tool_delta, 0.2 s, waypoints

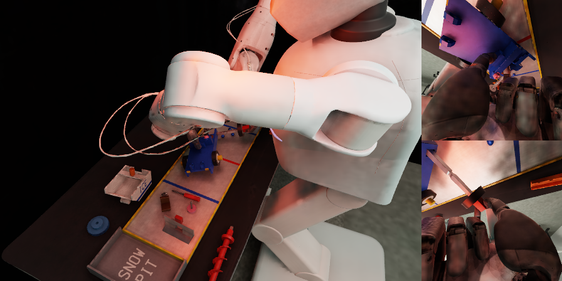R 131 660 772, -10 98 -17, 14 19 97, 15, tips -48 -82 194, -47 -106 196, -28 -77 96, -8 -81 90, 9 -89 81. L -37 677 718, 2 100 8, 24 -8 97, 25, tips -52 76 194, -50 110 195, -29 79 95, -10 81 92, 9 87 82. Camera 765, 0 68 73, 100 0 0

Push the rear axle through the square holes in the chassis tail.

R501500503500501499485t500500500i500500500 L500500500500500500475t500500500r500500500
